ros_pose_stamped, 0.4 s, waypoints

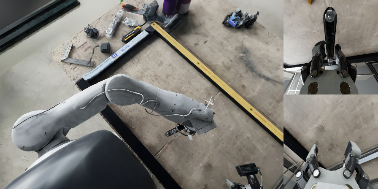R 420 -408 140, 21 32 -92, 83 -56 0, 90. L 432 -91 95, 1 0 -100, -30 -95 0, 28. Camera 207 -10 945, 21 22 -95, 73 -68 0
right_pose: {position: {x: 0.4203, y: -0.4081, z: 0.1403}, orientation: {x: -0.867, y: -0.458, z: -0.172, w: 0.091}}
right_gripper: {position: 0.0903}
left_pose: {position: {x: 0.4322, y: -0.0905, z: 0.0948}, orientation: {x: -0.988, y: 0.153, z: -0.002, w: 0.000}}
left_gripper: {position: 0.0282}

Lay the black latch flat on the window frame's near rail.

right_pose: {position: {x: 0.4204, y: -0.4079, z: 0.1405}, orientation: {x: -0.867, y: -0.459, z: -0.172, w: 0.091}}
right_gripper: {position: 0.0904}
left_pose: {position: {x: 0.3433, y: -0.0873, z: 0.0987}, orientation: {x: -0.931, y: 0.364, z: 0.000, w: 0.000}}
left_gripper: {position: 0.0000}
